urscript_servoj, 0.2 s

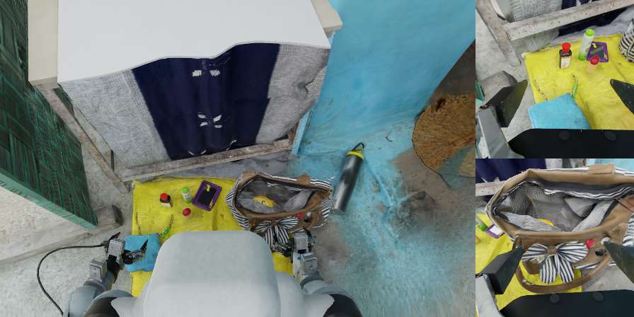R joints -115 73 29 123 13 -14 2, 298 -214 242, 80 13 -59, 15 -99 -1, 101. L joints 118 -63 -48 -114 -23 8 18, 285 322 227, 77 -23 -59, -27 -96 2, 101. Camera -2 -21 1483, 42 -1 -91, -1 -100 1
servoj([-2.0066, 1.2666, 0.5031, 2.1487, 0.2248, -0.2468, 0.0293]) # right
rq_move(0) # right
servoj([2.0636, -1.0923, -0.8314, -1.9826, -0.4001, 0.1321, 0.3156]) # left
rq_move(0) # left

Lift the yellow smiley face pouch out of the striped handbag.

servoj([-1.9893, 1.2131, 0.5134, 2.1647, 0.2217, -0.3000, -0.0107]) # right
